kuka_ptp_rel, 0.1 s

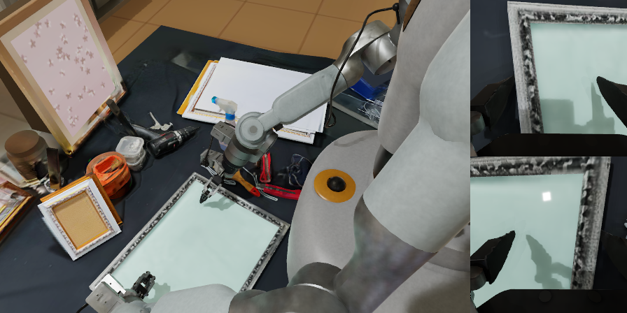R joints -41 76 -25 64 76 -20 34, 451 -14 25, 40 20 -90, -9 -96 -26, 92. L joints 40 -64 -14 -34 -15 15 38, 513 337 22, 47 -36 -81, -33 -92 22, 92. Camera 139 528 924, 25 -60 -76, -93 -38 0

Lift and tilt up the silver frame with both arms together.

R: PTP_REL {A1 -0.85, A2 -1.13, A3 -0.61, A4 3.02, A5 -1.82, A6 1.77, A7 0.88}
L: PTP_REL {A1 2.83, A2 0.71, A3 -1.56, A4 -3.72, A5 -1.13, A6 -1.84, A7 -0.68}
